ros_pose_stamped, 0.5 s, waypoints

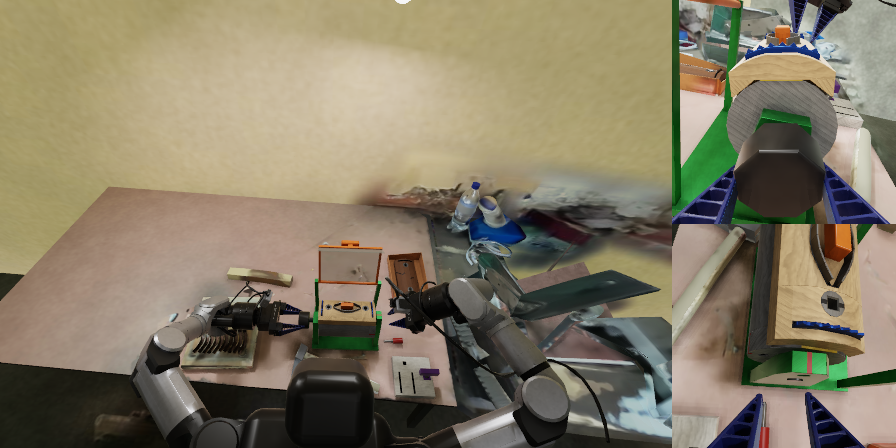R 382 -212 175, 10 64 -76, 98 7 19, 31. L 406 73 106, 0 -100 -1, -98 0 21, 54. Camera -91 -22 1077, 70 -1 -71, 2 -100 3
right_pose: {position: {x: 0.3815, y: -0.2115, z: 0.1753}, orientation: {x: -0.615, y: -0.709, z: -0.294, w: 0.184}}
right_gripper: {position: 0.0306}
left_pose: {position: {x: 0.4056, y: 0.0728, z: 0.1061}, orientation: {x: 0.552, y: -0.446, z: 0.444, w: 0.548}}
left_gripper: {position: 0.0543}

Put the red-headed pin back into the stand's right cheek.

right_pose: {position: {x: 0.3821, y: -0.2570, z: 0.1199}, orientation: {x: -0.648, y: -0.691, z: -0.254, w: 0.198}}
right_gripper: {position: 0.0361}
left_pose: {position: {x: 0.4046, y: 0.0726, z: 0.1062}, orientation: {x: 0.589, y: -0.392, z: 0.390, w: 0.590}}
left_gripper: {position: 0.0296}
